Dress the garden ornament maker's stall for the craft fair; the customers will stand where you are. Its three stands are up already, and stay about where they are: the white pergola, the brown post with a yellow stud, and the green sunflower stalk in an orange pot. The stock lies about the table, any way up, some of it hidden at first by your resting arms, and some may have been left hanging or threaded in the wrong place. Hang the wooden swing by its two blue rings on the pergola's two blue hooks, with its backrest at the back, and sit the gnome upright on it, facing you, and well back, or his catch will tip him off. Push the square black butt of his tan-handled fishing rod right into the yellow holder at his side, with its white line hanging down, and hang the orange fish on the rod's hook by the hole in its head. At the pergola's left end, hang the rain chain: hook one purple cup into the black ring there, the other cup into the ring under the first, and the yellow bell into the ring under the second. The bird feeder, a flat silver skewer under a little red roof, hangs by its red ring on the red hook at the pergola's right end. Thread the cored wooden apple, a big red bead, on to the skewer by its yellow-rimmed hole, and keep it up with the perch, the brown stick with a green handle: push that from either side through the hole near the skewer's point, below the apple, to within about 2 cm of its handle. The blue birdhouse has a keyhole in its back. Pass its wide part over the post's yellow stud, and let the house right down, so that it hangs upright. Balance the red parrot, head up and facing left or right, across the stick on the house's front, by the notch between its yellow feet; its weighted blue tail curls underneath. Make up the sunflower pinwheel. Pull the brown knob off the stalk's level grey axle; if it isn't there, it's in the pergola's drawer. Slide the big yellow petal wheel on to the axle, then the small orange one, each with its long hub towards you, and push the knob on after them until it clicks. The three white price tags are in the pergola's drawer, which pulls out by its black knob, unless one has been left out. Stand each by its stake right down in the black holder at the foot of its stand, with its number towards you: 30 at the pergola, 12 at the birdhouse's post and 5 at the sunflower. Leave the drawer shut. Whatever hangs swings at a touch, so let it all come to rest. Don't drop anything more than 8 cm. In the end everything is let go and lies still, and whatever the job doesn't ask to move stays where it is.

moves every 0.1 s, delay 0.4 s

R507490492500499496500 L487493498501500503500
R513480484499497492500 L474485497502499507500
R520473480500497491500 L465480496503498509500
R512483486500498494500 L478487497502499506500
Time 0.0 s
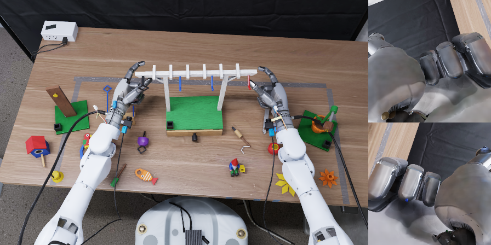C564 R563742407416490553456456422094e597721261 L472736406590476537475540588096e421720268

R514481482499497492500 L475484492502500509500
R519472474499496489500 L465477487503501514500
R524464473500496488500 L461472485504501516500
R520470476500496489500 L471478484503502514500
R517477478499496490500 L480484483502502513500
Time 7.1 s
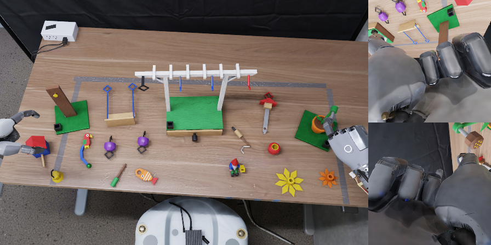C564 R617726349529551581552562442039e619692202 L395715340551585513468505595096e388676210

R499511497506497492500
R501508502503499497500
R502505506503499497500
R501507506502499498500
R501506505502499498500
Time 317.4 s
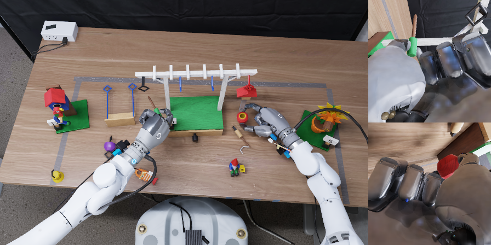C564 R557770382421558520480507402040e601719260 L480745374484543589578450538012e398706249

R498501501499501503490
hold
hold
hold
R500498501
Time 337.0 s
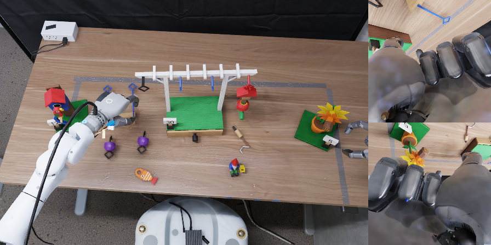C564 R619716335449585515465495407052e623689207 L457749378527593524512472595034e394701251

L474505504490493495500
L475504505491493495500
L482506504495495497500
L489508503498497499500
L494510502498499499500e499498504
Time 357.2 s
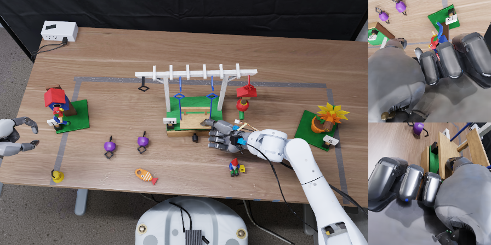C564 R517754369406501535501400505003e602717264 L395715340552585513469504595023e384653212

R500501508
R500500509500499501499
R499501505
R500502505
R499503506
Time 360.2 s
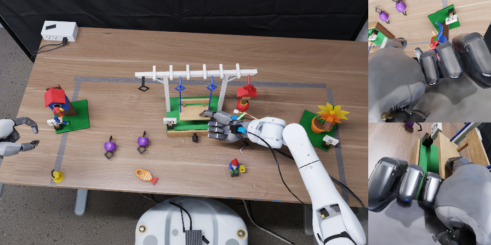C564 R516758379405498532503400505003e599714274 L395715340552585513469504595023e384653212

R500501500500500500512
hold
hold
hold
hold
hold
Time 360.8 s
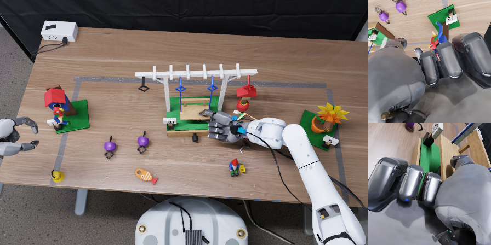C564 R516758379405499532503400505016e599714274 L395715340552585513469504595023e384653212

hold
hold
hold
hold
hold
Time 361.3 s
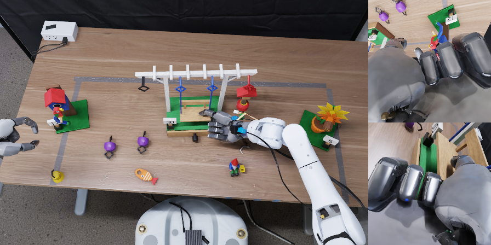C564 R516758379405498532503400505016e599714274 L395715340552585513469504595023e384653212

hold
hold
hold
hold
hold
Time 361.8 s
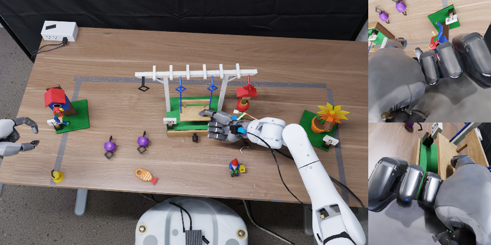C564 R516758379405498532503400505016e599714274 L395715340552585513469504595023e384653212

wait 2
R510500488 L506504501501504503529
R519500476 L511508503503508505529
R526503468 L515510504505510505515
R517504477 L510507503503507503500
R519496484502498497500 L512509503504509504500
R525486486506496494500 L515511505506512507500
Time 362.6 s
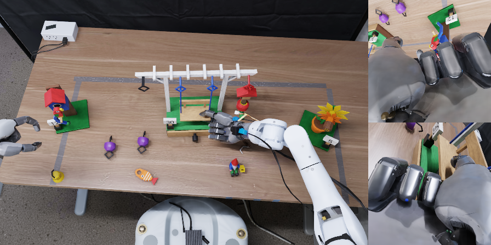C564 R518757377405498532504400505016e600714272 L397716340550586512473502596043e384653213

R523487490505497494500 L514509504504510505500
R523487491506496493500 L514508505504510505500
R525483489509493491500 L515510506506512507500
R525485493508495491500 L515509505505510505500
R523484492508495492500 L514509505505509504500
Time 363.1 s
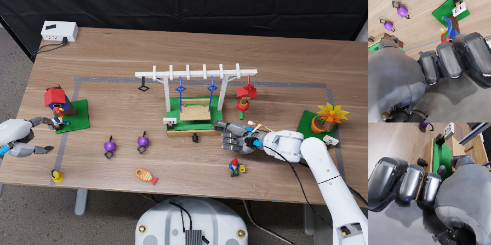C564 R528755367404502529498400501016e609711262 L403721341544589511490493599051e382655218

R526482490509493491500 L514510505505511506500
R526483492508494491500 L515509504504511505500
R526483492508495491500 L515508505505511505500e499510513
R528482489509494490500e523466485 L515511506506512506500e499511514
R526484491508494491500e521467486 L515508507506510505500
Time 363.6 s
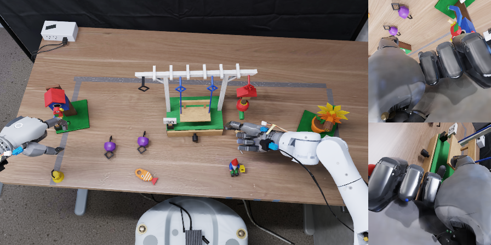C564 R539747363403512521485402487016e618704257 L410726343537592511509484598051e381657224

R527485490508494490500 L516507507506510505500
R528485488509493490500 L517510505506512507500
R525487491508495491500 L515508504504511506500
R525490489507495491500e506490480 L516508506505511505500
R528488487509493490500e504494475 L517510507506513506500
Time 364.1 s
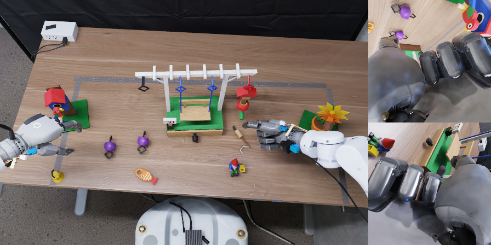C564 R552738359404525513472409470016e628690251 L417731344530595514530477593051e381660232

R523488491507495493500 L515509504504510505500e500507513
R524489490507495492500 L515509505505510506500e501507512
R529489488509493490500 L517510506507512507500
R523491491508495492500e500501478 L517505506505511505500
R523492489507495492500e499504477 L517507505504511505500
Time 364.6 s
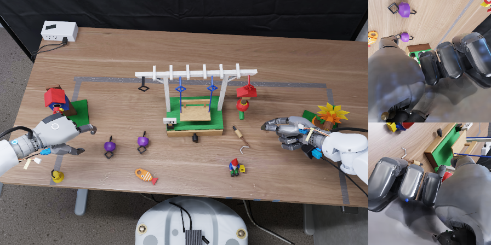C564 R565731354408539508462420454016e632682241 L425737346522596517551474582051e381660240

R527489488509493491500 L517511506506513507500
R523489491507495493500 L514509504505510505500e501501514
R523493490507495493500 L516508504505510505500
R528491489509493490500 L519510507506513507500
R524494491507496492500 L517505507505511505500
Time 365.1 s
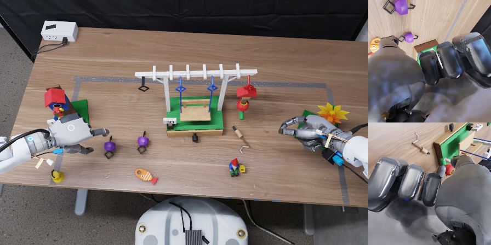C564 R579724350416554505455437436016e632681229 L433743348515596523570473566051e382661247

R525495490507496492500 L518503510507512505500
R529494488509493490500 L521506511508514507500
R524496491507495493500 L517503508506510504500
R526498492507496493500 L518502510506511504500e502524510
R530496490509493490500 L520507510507514507500e505536511
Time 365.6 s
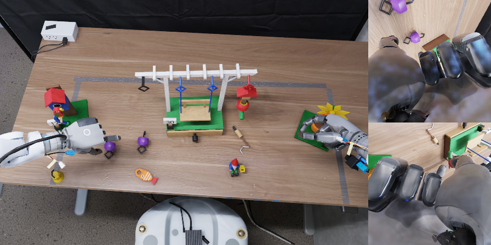C564 R590721346424565506454452426016e630680220 L439748348511596527582476552051e382664253

R525497492507496493500 L522502508506510503500
R526497492507496493500 L523498511507510502500
R530496490510494490500 L520507509507513506500e509527514
R526497493507496493500 L520506505504511504500e509527511
R526497492507496493500 L523501507505511503500
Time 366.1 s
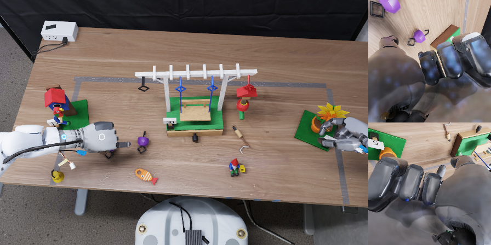C564 R602718341434575508457471415016e628681211 L446754350506594534593483532051e383674259

R529495491509494490500 L520505508507513505500
R526497493507496493500 L519505504505510504500
R513499498503499497500 L518505505505511504500
R503499500 L517507506507515507500
L518509506505512505500
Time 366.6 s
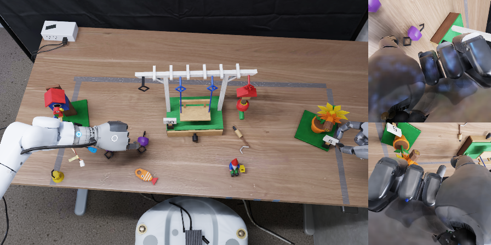C564 R616716336447584514464492407016e626683206 L453759352504590543599491510051e387683264

L516508507503506501500
L511508507502503500500
L508507506
L507505505
L506504505501502500500
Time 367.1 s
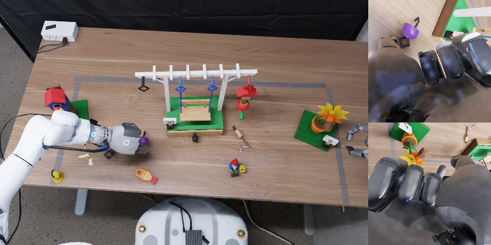C564 R619716335449585515465495407016e625683205 L460764354505587549600499492051e390687270

L506505504
L507505504
L506504504501501500500
L504501503
L503499502
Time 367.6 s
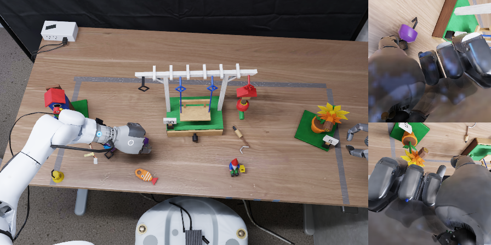C564 R619715335449585515464496407016e625683205 L461767356505587550600500490051e392689272

L502499501
L502499501
L502499501
L502499501
L502499501
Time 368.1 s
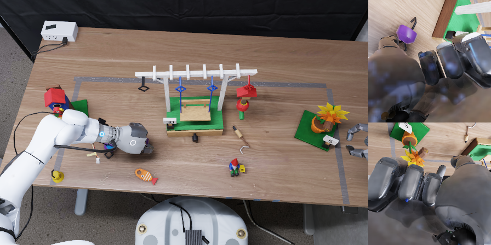C564 R619715335449585515464496407017e625683205 L463768357505586550599500489051e393691274

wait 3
L501508506499501500500
L501515511
L502513509
L502510507
L501510507
L501511506
L501508505e502498508
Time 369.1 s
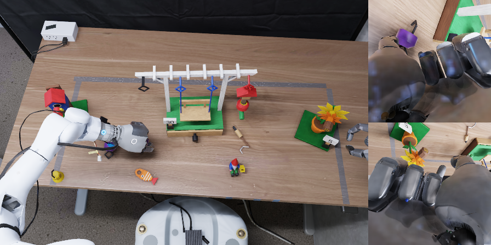C564 R619715335449585515464496407017e625683205 L463772360506587550599500488051e395692276

L501507504e501496507
L498506504
L497506504
L499505504
L501505503
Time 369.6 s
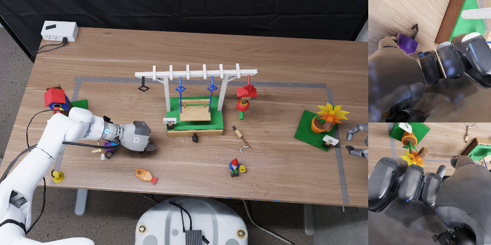C564 R619715335449585515464496407017e625683205 L465776362506586550599500488051e397694279

L501503502
hold
hold
hold
hold
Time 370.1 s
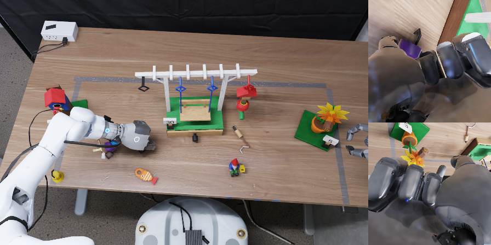C564 R619715335449585515464496407017e625683205 L464779364506587550599500488051e398694280

L500500500500501501460
L500500500500501501460
L500500500500500500466
L500500499500500500467
L500501499500500500467
hold
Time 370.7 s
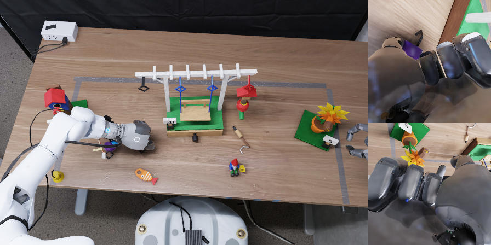C564 R619715335449585515464496407017e625683205 L464779364505586550599501488036e399694281

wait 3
L499477501
L499454501
L499456506509498502490
L499472508517495504490
L501487497517495505490
L503490492516495505490e484489466
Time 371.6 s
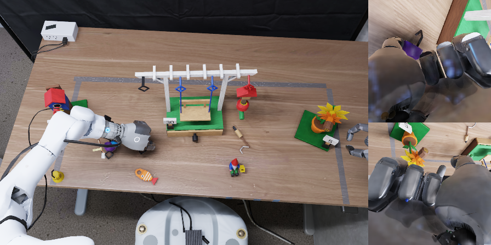C564 R619715335449585515464496407017e625683205 L464775363505587548599501488036e397693280

L503488494517495504490
L503489494517495504490
L503490494516495505490
L504489494516495505490
L505488495516495504490e500507476
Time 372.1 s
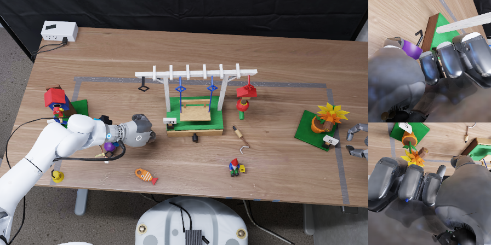C564 R619715335449585515464496407017e625683205 L465760367494567574600509500036e389687267

L506489495516495504490e503513476
L507489495516494503490
L507490495516495502490
L507491495516495503490
L506493495516494503490e511524483
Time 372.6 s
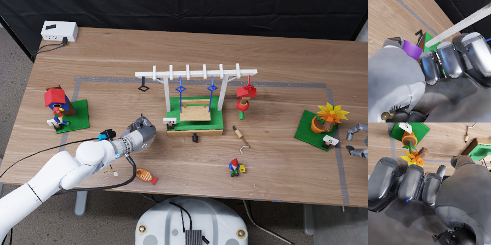C564 R619715335449585515464496407017e625683205 L465752368481539590598516514036e387686256

L509489497516495503490e513526486
L509487498515495502490
L509484500516494503490
L508484502516494503490
L508486503516494503490e512517509
